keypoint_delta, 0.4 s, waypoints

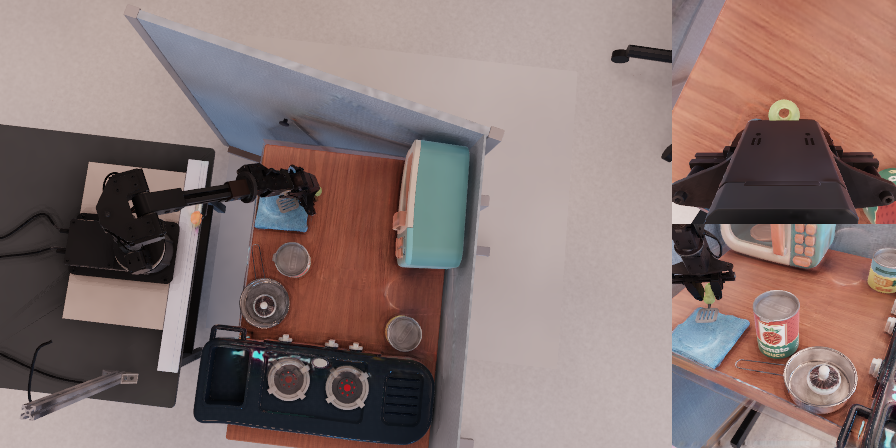R -53 1103 192, 23 97 7, 37 -2 -93, 21. Camera 1155, 0 99 12, 100 0 0

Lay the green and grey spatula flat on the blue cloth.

R461522492513498482497499521
